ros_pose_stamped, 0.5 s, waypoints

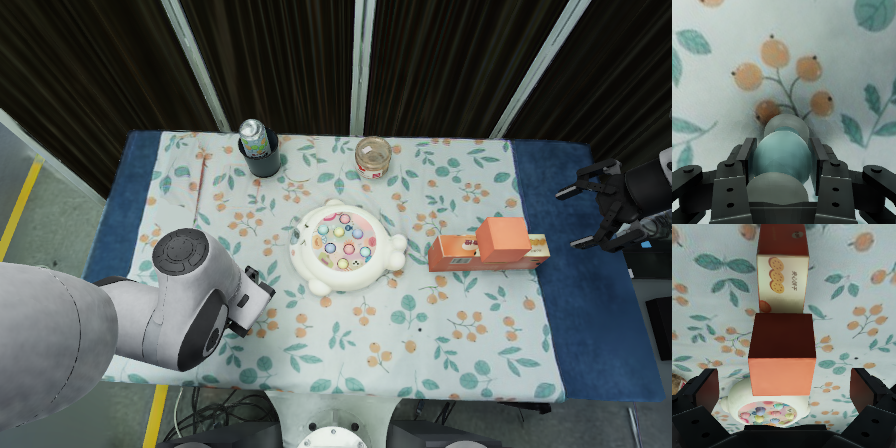R 426 -421 206, -2 54 -84, -100 -3 1, 85. L 313 176 41, 0 0 -100, -84 54 0, 34. Camera 146 -23 824, 41 1 -91, 0 -100 -1
right_pose: {position: {x: 0.4263, y: -0.4210, z: 0.2056}, orientation: {x: -0.687, y: 0.671, z: 0.203, w: 0.192}}
right_gripper: {position: 0.0849}
left_pose: {position: {x: 0.3131, y: 0.1764, z: 0.0406}, orientation: {x: 0.481, y: -0.877, z: -0.002, w: 0.002}}
left_gripper: {position: 0.0341}

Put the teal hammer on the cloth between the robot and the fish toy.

right_pose: {position: {x: 0.4262, y: -0.4213, z: 0.2056}, orientation: {x: -0.686, y: 0.671, z: 0.203, w: 0.192}}
right_gripper: {position: 0.0845}
left_pose: {position: {x: 0.2983, y: 0.1385, z: 0.1047}, orientation: {x: 0.479, y: -0.878, z: -0.002, w: 0.003}}
left_gripper: {position: 0.0001}
